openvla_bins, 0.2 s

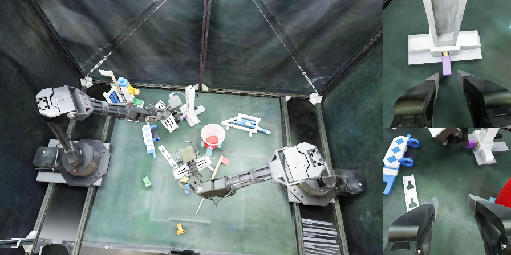R -27 101 935, -30 -51 81, 91 -39 9, 40. L -56 -49 1060, 58 0 81, 51 78 -36, 24. Camera 984, 1 -42 -91

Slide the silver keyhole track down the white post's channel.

120 132 129 110 133 117 166 132 124 109 125 132 130 106
